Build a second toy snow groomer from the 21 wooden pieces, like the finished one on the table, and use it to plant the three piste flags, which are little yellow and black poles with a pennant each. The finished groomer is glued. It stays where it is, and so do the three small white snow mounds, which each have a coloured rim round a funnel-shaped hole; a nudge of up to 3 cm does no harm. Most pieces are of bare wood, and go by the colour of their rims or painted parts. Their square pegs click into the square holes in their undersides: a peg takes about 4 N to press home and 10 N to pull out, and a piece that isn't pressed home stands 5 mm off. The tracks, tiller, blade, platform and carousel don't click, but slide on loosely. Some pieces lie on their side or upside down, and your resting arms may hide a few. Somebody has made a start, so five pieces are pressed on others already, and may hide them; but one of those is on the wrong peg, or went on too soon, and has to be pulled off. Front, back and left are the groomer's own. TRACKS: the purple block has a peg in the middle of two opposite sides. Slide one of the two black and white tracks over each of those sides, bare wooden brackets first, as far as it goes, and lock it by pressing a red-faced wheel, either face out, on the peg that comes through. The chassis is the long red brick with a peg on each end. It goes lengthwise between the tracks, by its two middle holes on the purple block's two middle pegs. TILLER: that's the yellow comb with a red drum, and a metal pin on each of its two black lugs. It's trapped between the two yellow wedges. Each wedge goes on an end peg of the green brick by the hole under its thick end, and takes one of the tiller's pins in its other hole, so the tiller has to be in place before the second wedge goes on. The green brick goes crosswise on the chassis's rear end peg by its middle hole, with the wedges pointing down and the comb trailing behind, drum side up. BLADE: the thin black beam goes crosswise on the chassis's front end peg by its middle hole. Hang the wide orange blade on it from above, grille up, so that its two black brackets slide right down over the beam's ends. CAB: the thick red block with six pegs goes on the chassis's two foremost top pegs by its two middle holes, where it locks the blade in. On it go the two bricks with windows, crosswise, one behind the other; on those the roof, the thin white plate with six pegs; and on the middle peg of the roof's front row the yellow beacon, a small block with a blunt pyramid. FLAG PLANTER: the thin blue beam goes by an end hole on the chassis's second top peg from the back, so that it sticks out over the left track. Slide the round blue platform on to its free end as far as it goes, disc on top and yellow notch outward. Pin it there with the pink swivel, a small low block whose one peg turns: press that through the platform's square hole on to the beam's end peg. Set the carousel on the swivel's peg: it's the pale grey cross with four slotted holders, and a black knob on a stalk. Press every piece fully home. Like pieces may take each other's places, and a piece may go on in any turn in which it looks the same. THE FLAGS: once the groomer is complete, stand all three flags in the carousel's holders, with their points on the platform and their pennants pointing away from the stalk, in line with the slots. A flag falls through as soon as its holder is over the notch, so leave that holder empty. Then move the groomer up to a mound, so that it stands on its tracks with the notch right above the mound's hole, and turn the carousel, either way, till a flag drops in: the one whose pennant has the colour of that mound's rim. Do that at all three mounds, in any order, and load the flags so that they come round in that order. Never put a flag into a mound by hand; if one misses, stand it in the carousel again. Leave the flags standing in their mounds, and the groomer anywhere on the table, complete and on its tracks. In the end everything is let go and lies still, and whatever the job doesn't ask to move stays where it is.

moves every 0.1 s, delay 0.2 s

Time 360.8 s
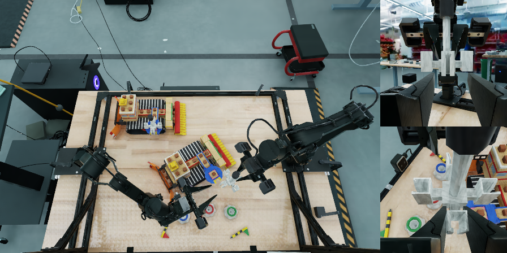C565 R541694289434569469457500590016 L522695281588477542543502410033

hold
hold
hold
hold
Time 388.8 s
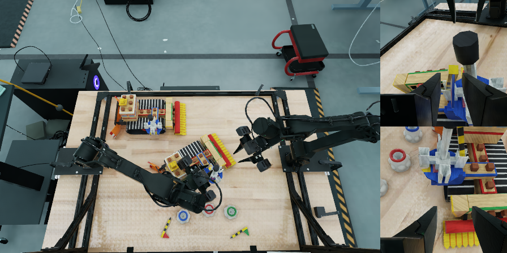C565 R547711313436573478457490590033 L521710303567543561556525421016

L500500500500500500493
L500500500500500500493
L500500500500500500493
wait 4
L500497499
L499495498
L499492496
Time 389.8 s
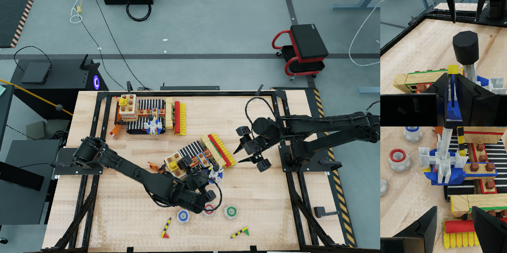C565 R547711313436573478457490590033 L521710303567543561556526421007

L499491496
L499489495
L498488495
L498492497
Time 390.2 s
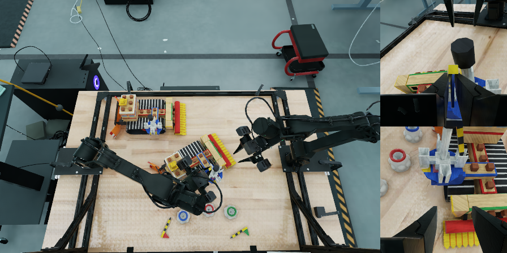C565 R547711313436573478457490590033 L520707302567543561555526421007

L499497499
hold
hold
L500498499496500501493
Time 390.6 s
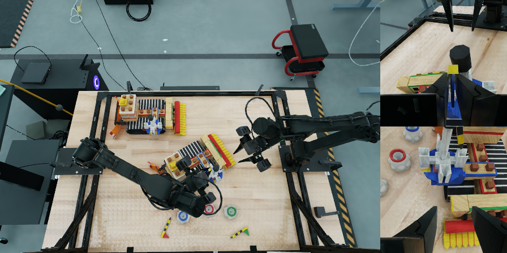C565 R547711313436573478457490590033 L520705301567543561555526421007

L499497498493500502493
L499497497492500502493
L499498496492500502493
L499497497492500502493
L499498496492501503493
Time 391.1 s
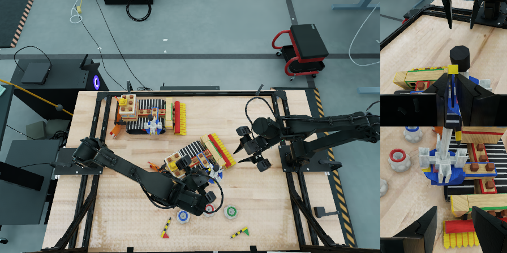C565 R547711313436573478457490590033 L519704300565550557555520419007

L499499497492501503493
L499498497492501502493
L500500497492501503493
L501500498492500503493
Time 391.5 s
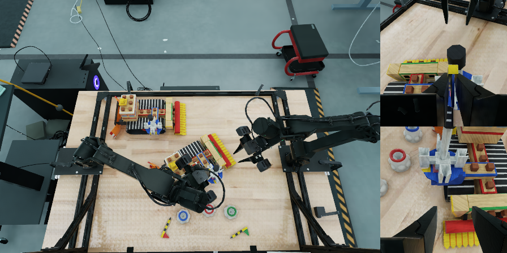C565 R547711313436573478457490590033 L519703299563559550554512417007

L501499498492500502493
L500501497492501503493
L500500497492501503493
L501499498492501503493
